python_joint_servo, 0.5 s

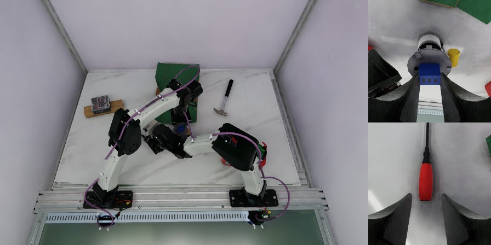R joints 61 115 62 18 9 5, 259 131 44, 51 65 -56, 79 -62 0, 46. L joints -45 127 118 -75 -9 -53, 307 2 112, 18 5 -98, 15 -99 -3, 30. Camera -184 -6 960, 51 -1 -86, -1 -100 0
right.servo_j([1.071, 2.003, 1.089, 0.312, 0.149, 0.095])
right.gripper.move(0.046)
left.servo_j([-0.786, 2.217, 2.053, -1.314, -0.165, -0.922])
left.gripper.move(0.030)

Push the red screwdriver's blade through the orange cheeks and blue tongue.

right.servo_j([1.073, 2.055, 1.115, 0.376, 0.176, 0.100])
left.servo_j([-0.785, 2.250, 2.039, -1.299, -0.159, -0.931])
left.gripper.move(0.000)
